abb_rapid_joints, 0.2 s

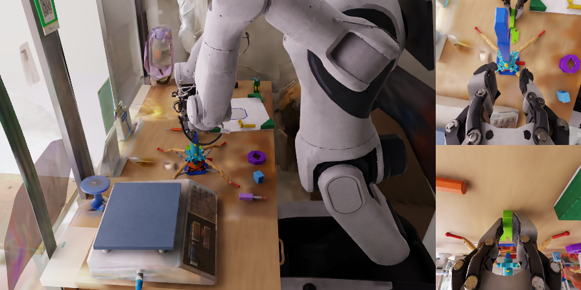R joints 4 -60 -42 -72 139 39 -14, 428 -183 14, -4 22 -97, -98 -20 0, 14. L joints -41 -85 78 -112 -18 -6 31, 376 39 186, 22 -68 -70, -95 -30 0, 32. Camera 245 1013 825, 6 -81 -58, -100 -7 0
T_ROB_R: MoveAbsJ [3.5,-59.6,-42.2,-71.9,139.2,39.4,-14.3], vmax, fine, tool0;
T_ROB_R: g_MoveTo 13.7;
T_ROB_L: MoveAbsJ [-40.8,-84.6,78.0,-112.2,-17.9,-5.7,31.4], vmax, fine, tool0;
T_ROB_L: g_MoveTo 31.7;

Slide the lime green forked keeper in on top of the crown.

T_ROB_R: MoveAbsJ [3.5,-59.6,-42.2,-71.9,139.3,39.3,-14.3], vmax, fine, tool0;
T_ROB_R: g_MoveTo 0.0;
T_ROB_L: MoveAbsJ [-39.5,-84.6,77.1,-109.5,-16.2,-7.3,30.4], vmax, fine, tool0;
